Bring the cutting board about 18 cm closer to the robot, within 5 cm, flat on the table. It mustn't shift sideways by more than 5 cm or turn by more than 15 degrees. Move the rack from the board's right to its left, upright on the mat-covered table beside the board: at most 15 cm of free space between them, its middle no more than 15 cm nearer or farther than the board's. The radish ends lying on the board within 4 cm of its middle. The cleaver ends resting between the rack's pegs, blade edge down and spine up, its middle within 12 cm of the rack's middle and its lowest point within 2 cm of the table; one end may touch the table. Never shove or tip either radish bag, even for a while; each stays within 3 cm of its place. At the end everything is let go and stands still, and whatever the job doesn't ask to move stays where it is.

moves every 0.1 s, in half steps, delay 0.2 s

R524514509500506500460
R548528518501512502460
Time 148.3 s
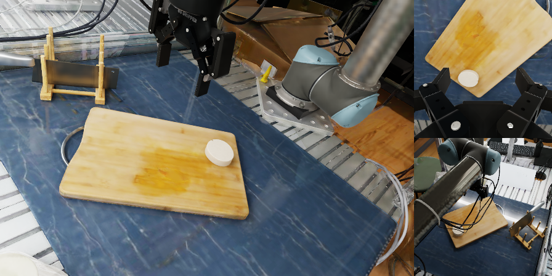C539 R507562352505600501571497430088

R581546528499524503460
R595552533500530504469
R608562538500542504485
R612564538501546506491
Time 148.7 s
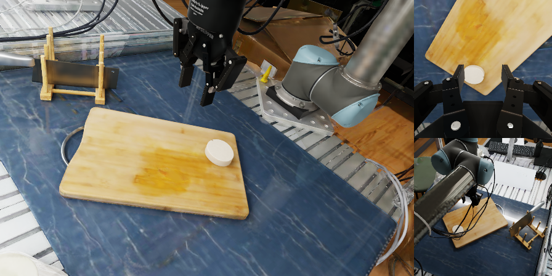C539 R517568355505600501564498423050

R614568542500548504500
R614568542500544504500
R595572533500534504500
R576574527500526504500
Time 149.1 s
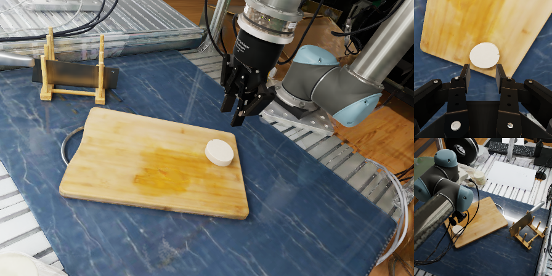C539 R538580363502600500539499408038

R544568515499512503500
R524560509
R507534501
R503516501
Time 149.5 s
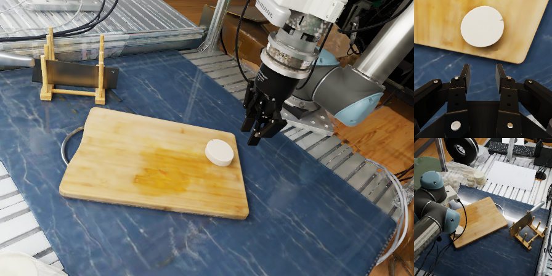C539 R551595367500600500525500403038

hold
hold
R495520498
R492540497
R482546495
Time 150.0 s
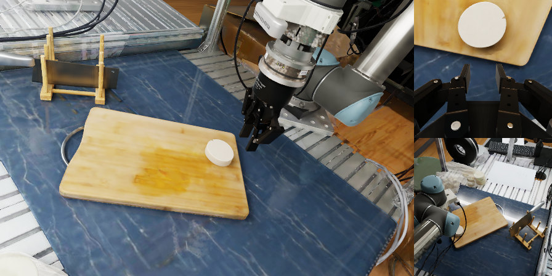C539 R551597367500600500526500403038

R475536494
R465518492
R465508492
R457498487
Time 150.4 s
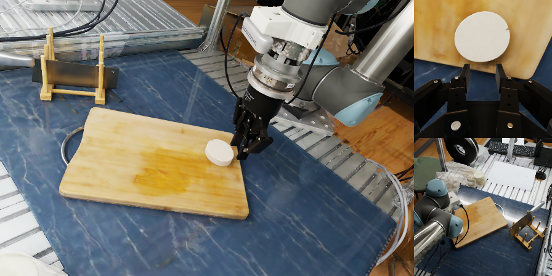C539 R548604367500600500526500403038

R449498486
R436498481
R429500480
R422500479
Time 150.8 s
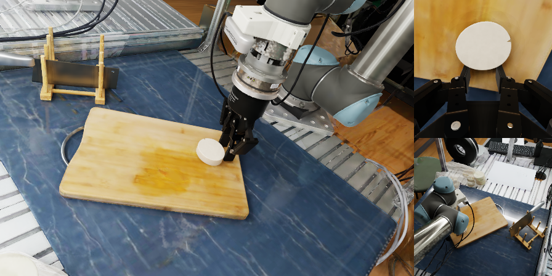C539 R539604364500600500526500403038

R420500480
R425498480
R432498481
R447498485
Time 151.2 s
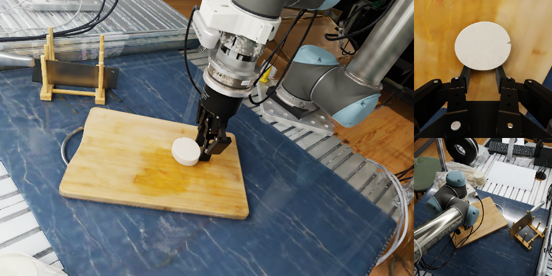C539 R526605361500600500526500403038

R457500489
R477500493
R489500496
hold
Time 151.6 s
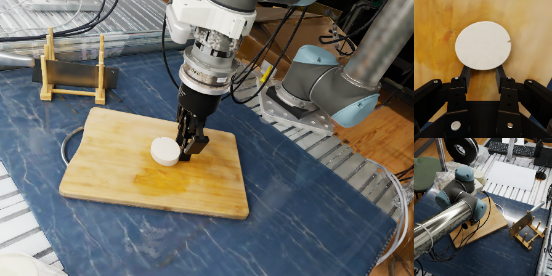C539 R517604359500600500526500403038

hold
R507484501500500500540
R512470503502500499540
R503460497500500500540
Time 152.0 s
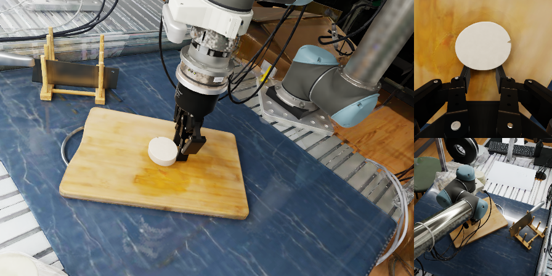C539 R516604358500600500526500403038

R486460489500500500535
R457472469500488500522
R439484453500478500509
R416498437500454500500
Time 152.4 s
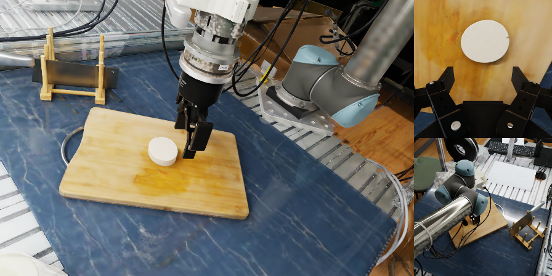C539 R516598357500600500526500404083

R407500433500440500500
R403502428500428500500
R408500430500426500500
R405502427500428500500
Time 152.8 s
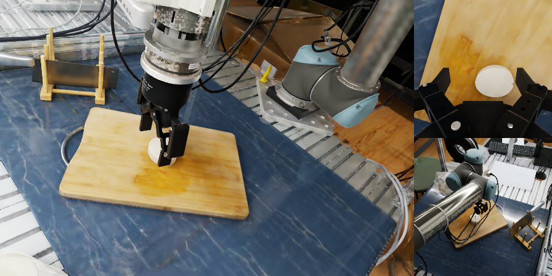C539 R498597344500600500558500419088

R399502425500430500500
R409520432500452500500
R426536440500470500500
R454550457500490500500
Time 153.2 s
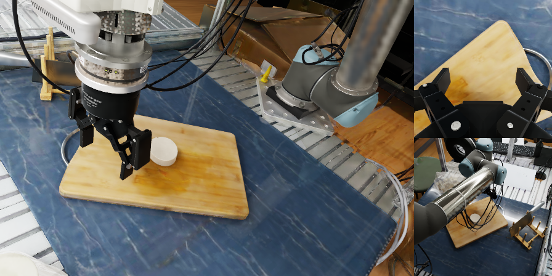C539 R482597333500600500585500447088

R471548471
R490530487
R497512493
hold
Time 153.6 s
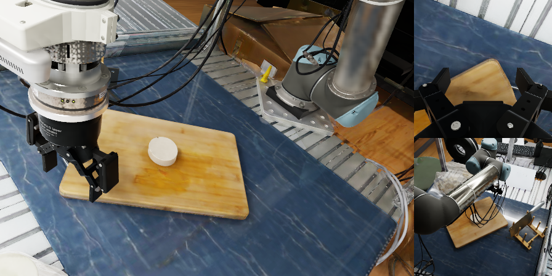C539 R474605325500600500589500454088

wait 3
R500520500
R500538500
R509540509
R517526518
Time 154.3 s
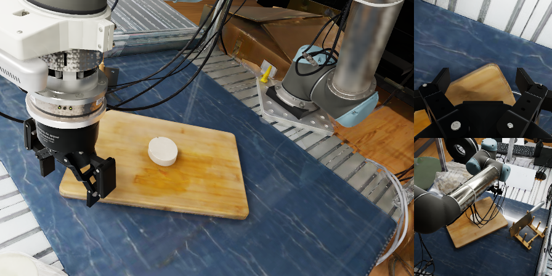C539 R474608325500600500589500454088

R524510524
R522500525
R527496529
R531496534
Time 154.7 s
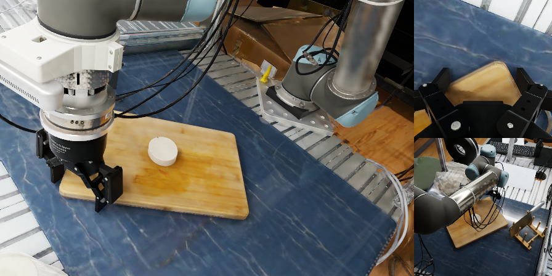C539 R477612328500600500589500454088

R542496542500502500500
R548496551
R559496561500504500500
R563496566500504500500
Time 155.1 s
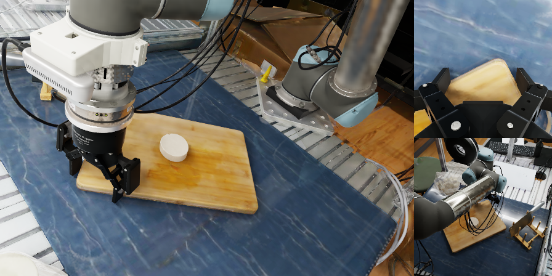C539 R483612334500600500589500454088

R567496568
R564496567500504500500
R556496560
R551498553500504500500
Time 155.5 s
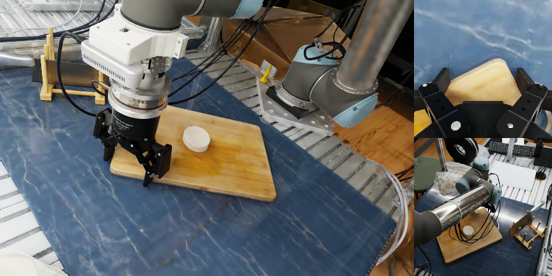C539 R495612346500600500588500452088

R538498540
R530498532
R515498517
R507498510
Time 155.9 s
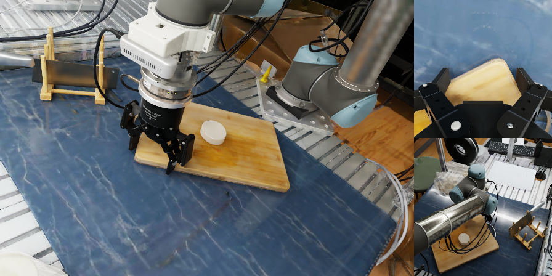C539 R504612355501600500587499450088

hold
hold
R493476499
R485456496
R474424505501504502500
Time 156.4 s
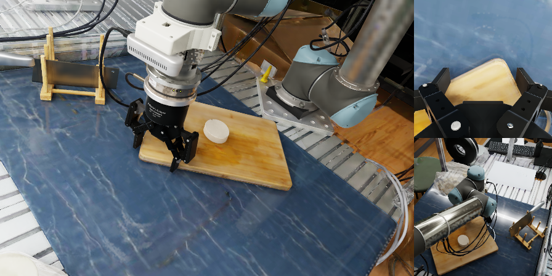C539 R505611356501600500587499450088

R469408519501508502500
R447394538500520500500
R429394546500530500500
R405410557500544500500
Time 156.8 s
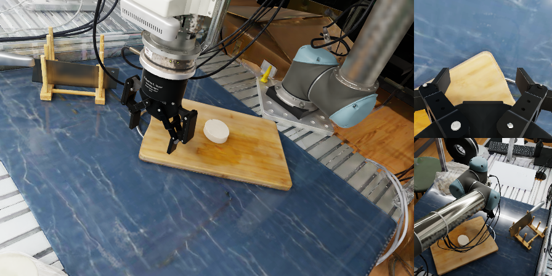C539 R500598358500600500585500447088

R394430562500550500500
R382458570500554500500
R378474570500554500500
R374484571500554500500
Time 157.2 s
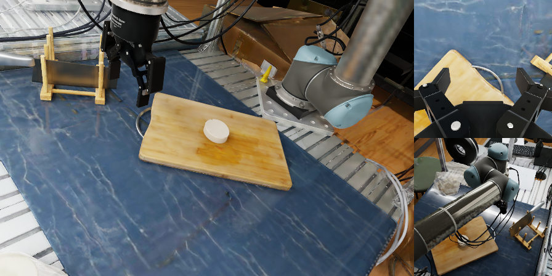C539 R483582368500600500568500426088

R372486572500552500500
R378488570500546500500
R382488568502538499500
R397500559502524499500
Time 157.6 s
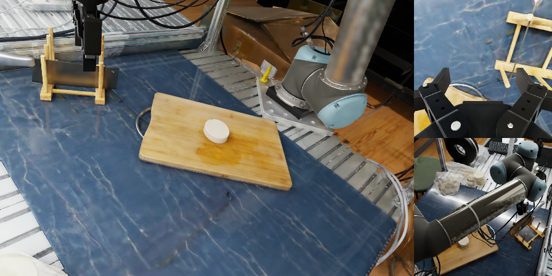C539 R460579381500600500539500408088

R411512550500514500500
R448532531
R471540518
R493532503
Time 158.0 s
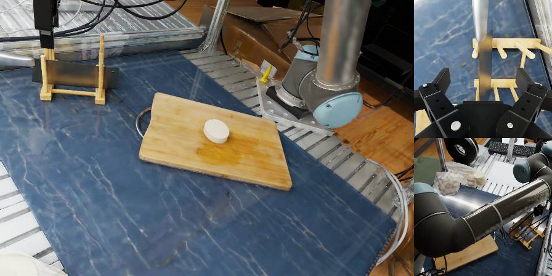C539 R440580392500600500524500403088

R496516502
hold
hold
R500516500501500497487
